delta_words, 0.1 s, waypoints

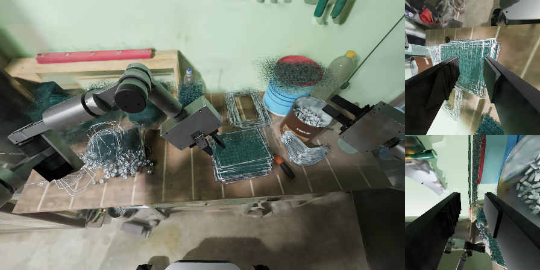R 410 421 374, -61 1 79, 1 100 -1, 34. L 38 477 254, 56 82 -10, -81 53 -25, 36. Base. Head 0 58. Camera 632, 0 85 53, 100 0 0

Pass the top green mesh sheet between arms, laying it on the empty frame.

R left 9 up 1 away 11 tipaway 0 open 1 L right 3 up 18 near 4 tipaway 8 ccw 9 tipright 10 open 4 E500499
